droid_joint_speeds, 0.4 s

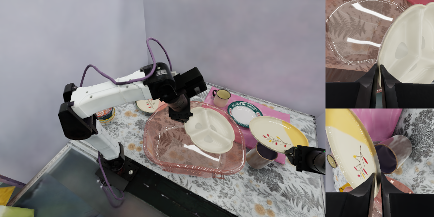R joints -4 63 60 -50 5 72, 290 -308 204, 60 -14 -78, -79 -26 -56, 7. L joints -49 82 91 -74 -17 -67, 218 86 254, 51 -11 -85, 30 -91 29, 3. Camera -123 4 726, 57 29 -77, 46 -89 1

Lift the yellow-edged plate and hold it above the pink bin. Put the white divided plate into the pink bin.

[0.03, -0.03, 0.08, 0.18, 0.07, 0.07, 1.00, -0.02, 0.01, 0.00, -0.01, 0.00, 0.00, 1.00]
